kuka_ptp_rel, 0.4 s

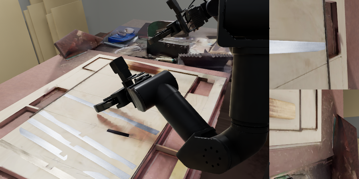R joints 13 -27 -32 -140 -53 72 -14, 450 -382 160, 82 -3 -57, -4 -100 0, 76. L joints 2 19 -23 -125 33 51 31, 476 90 41, 80 -16 -57, -19 -98 0, 51. Camera 8 830 589, 35 -80 -48, -91 -41 0

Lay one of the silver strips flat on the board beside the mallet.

L: PTP_REL {A1 -0.12, A2 0.85, A3 -0.96, A4 1.32, A5 0.59, A6 -1.97, A7 0.58}
L: GRIP(40.8)
